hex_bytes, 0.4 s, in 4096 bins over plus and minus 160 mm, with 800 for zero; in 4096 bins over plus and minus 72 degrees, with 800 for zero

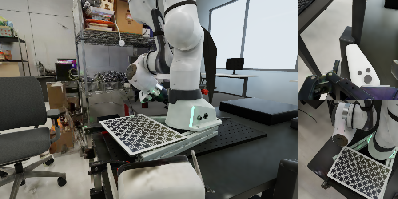R 134 217 881, 62 55 56, 67 -1 -74, 88. Camera 273, 0 21 98, 100 0 0

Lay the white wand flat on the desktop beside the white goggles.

76E7D692E8148077F3000
